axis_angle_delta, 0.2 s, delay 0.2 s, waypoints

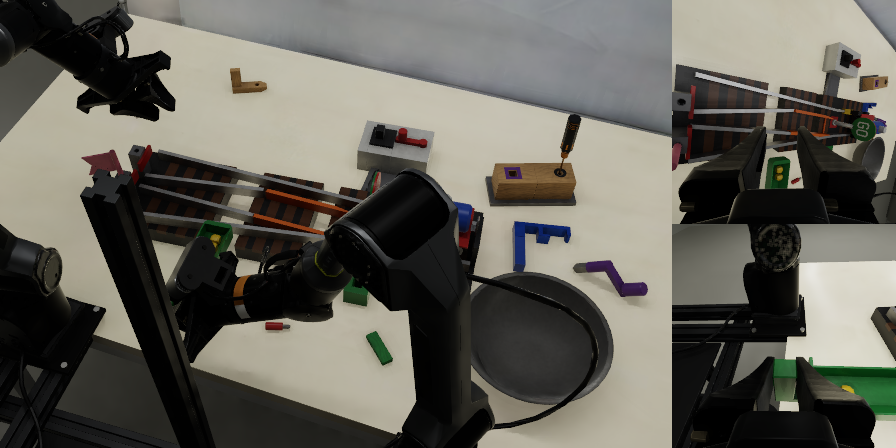R 44 101 113, -17 86 -48, 99 15 -8, 18. L 292 247 207, 40 -43 -81, 28 -78 56, 28. Camera -360 -317 960, 57 25 -78, 40 -92 0

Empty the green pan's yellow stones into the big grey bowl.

right position: 0.1 0.0 0.8; rotation: 0.57 -0.44 0.69 1.1; gripper: 0.0
left position: 0.0 0.0 0.1; rotation: 0.04 -0.60 -0.80 0.3; gripper: 2.8
